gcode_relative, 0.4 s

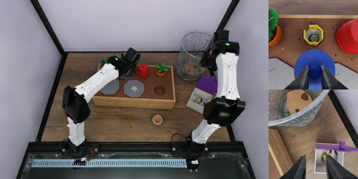R 375 -393 280, 39 -19 -90, -46 -89 -2, 25. L 398 46 209, 56 -3 -83, -4 -100 0, 15. Camera -177 4 938, 53 0 -85, -1 -100 0

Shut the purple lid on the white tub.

T1 G91 G1 X-7.3 Y-31.0 Z-10.9 A0.1 B1.2 C-2.9 S23.9
T2 G91 G1 X-0.2 Y0.5 Z1.6 A-0.1 B-0.3 C0.1 S0.0
